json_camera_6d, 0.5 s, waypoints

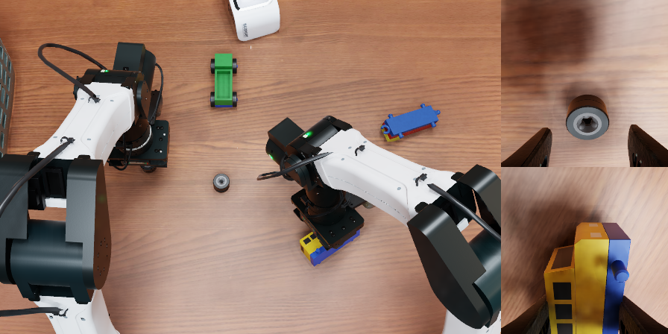R 128 111 899, 15 55 82, 54 65 -53, 40. L -178 -13 933, -2 34 94, 100 2 1, 45. Camera 916, 2 -33 -94
{"right": {"position": [0.128, 0.111, 0.899], "rotation": [0.830, -0.522, 0.198, 0.538, 0.652, -0.534], "gripper": 0.040}, "left": {"position": [-0.178, -0.013, 0.933], "rotation": [0.014, -0.939, 0.343, 1.000, 0.020, 0.013], "gripper": 0.045}}

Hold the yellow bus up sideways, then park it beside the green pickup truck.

{"right": {"position": [0.122, 0.077, 0.884], "rotation": [0.825, -0.506, 0.251, 0.559, 0.797, -0.228], "gripper": 0.000}, "left": {"position": [-0.177, -0.013, 0.933], "rotation": [0.014, -0.939, 0.343, 1.000, 0.020, 0.013], "gripper": 0.045}}
